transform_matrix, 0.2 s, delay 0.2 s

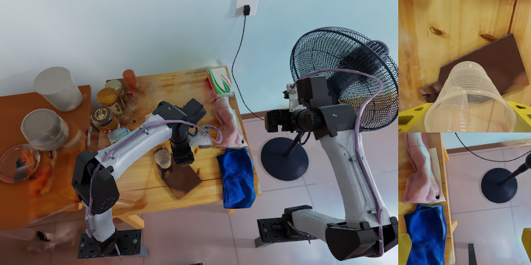R 280 -293 254, 52 1 -85, 0 -100 -1, 94. L 263 36 124, 5 -6 -100, -98 -17 -4, 59. Camera -99 -6 903, 49 -2 -87, -7 -100 -2
right matrix: 0.855 0.001 0.519 0.280 -0.005 -1.000 0.010 -0.293 0.519 -0.011 -0.855 0.254; gripper: 0.094
left matrix: 0.167 -0.985 0.047 0.263 -0.984 -0.170 -0.057 0.036 0.064 -0.037 -0.997 0.124; gripper: 0.059

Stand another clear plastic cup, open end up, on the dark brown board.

right matrix: 0.858 -0.007 0.514 0.281 -0.012 -1.000 0.006 -0.293 0.514 -0.011 -0.858 0.253
left matrix: 0.171 -0.985 0.012 0.251 -0.985 -0.172 -0.030 0.049 0.032 -0.007 -0.999 0.134; gripper: 0.055
